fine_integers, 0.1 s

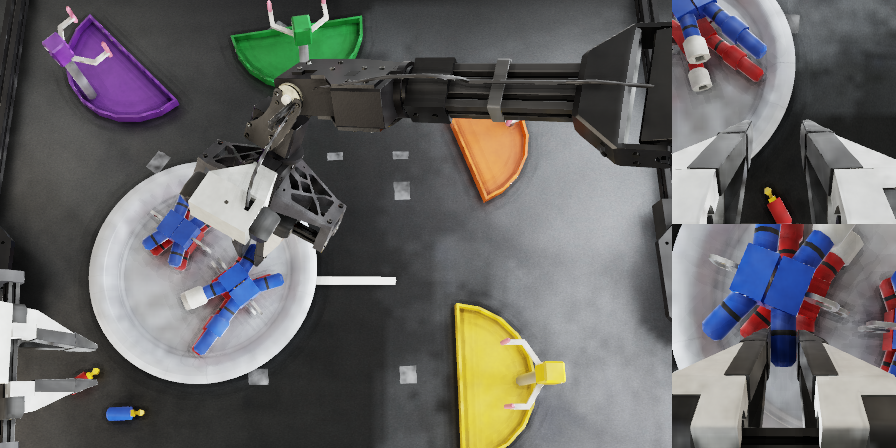R 24 92 64, -50 29 -82, 48 88 2, 14. L -103 231 149, 6 -66 -75, -100 -9 1, 26. Camera -160 2 802, 28 0 -96, 0 -100 0
2358,9151,6398,-6241,-24604,-2214,1365,-10272,23088,14869,18949,-17229,7071,2554

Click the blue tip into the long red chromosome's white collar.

3077,9954,5511,-6385,-24611,-2033,0,-10276,23108,14863,18952,-17227,7068,2626
